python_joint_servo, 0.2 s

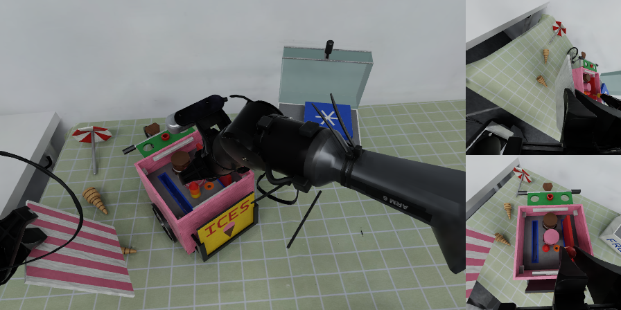R joints 50 111 -94 -16 41 23, 368 68 183, 47 35 -81, 58 -81 -2, 19. L joints 15 38 -34 -17 49 -29, 206 305 225, 69 -3 -72, 51 -68 53, 5. Camera 17 9 606, 66 3 -75, 0 -100 -5
right.servo_j([0.878, 1.946, -1.635, -0.274, 0.724, 0.396])
right.gripper.move(0.019)
left.servo_j([0.268, 0.661, -0.596, -0.288, 0.848, -0.499])
left.gripper.move(0.005)

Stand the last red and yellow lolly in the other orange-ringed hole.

right.servo_j([0.884, 1.979, -1.611, -0.293, 0.682, 0.403])
right.gripper.move(0.015)
left.gripper.move(0.000)
